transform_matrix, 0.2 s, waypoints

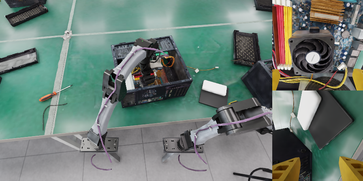R 170 -489 106, 77 22 -61, -58 -19 -79, 48. L 374 -36 127, -3 -10 -99, -93 -35 6, 93. Camera -164 1 876, 50 3 -86, 1 -100 -3
right matrix: 0.289 -0.576 0.765 0.170 -0.957 -0.192 0.217 -0.489 0.022 -0.795 -0.606 0.106; gripper: 0.048
left matrix: 0.354 -0.935 -0.032 0.374 -0.932 -0.350 -0.099 -0.036 0.081 0.065 -0.995 0.127; gripper: 0.093

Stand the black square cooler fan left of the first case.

right matrix: 0.281 -0.565 0.776 0.171 -0.960 -0.159 0.231 -0.486 -0.007 -0.810 -0.587 0.109
left matrix: 0.359 -0.933 0.014 0.383 -0.924 -0.358 -0.134 -0.042 0.130 0.036 -0.991 0.133
